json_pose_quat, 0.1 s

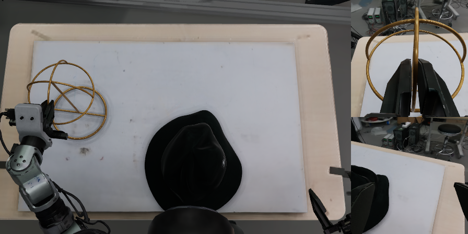R 180 -277 304, 88 40 -27, 40 -91 -3, 82. L 337 330 246, 91 -4 -42, -5 -100 -1, 6. Camera 105 33 1074, 25 1 -97, 5 -100 0
{"right": {"position": [0.180, -0.277, 0.304], "rotation": [0.136, -0.780, -0.157, -0.591], "gripper": 0.082}, "left": {"position": [0.337, 0.330, 0.246], "rotation": [0.011, 0.841, -0.023, 0.541], "gripper": 0.006}}

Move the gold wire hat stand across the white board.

{"left": {"position": [0.339, 0.329, 0.260], "rotation": [0.011, 0.834, -0.029, 0.551], "gripper": 0.000}}
